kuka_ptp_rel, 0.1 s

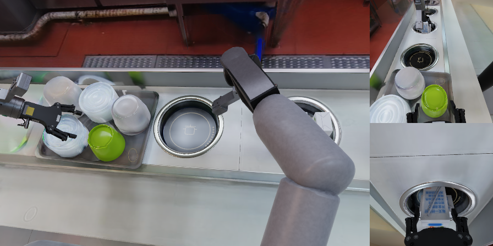R joints 113 17 -144 -59 31 32 77, 532 -297 169, -3 -42 -91, 100 -8 0, 69. L joints -130 58 148 -71 -74 -9 -80, 455 283 277, 5 -73 -68, -100 -6 -1, 69. Camera 103 -189 961, 46 19 -87, 10 -98 -16

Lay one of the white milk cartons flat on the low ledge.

R: PTP_REL {A1 -1.12, A2 1.53, A3 2.20, A4 -0.18, A5 -3.43, A6 0.37, A7 0.66}
R: GRIP(70.4)
L: GRIP(70.3)
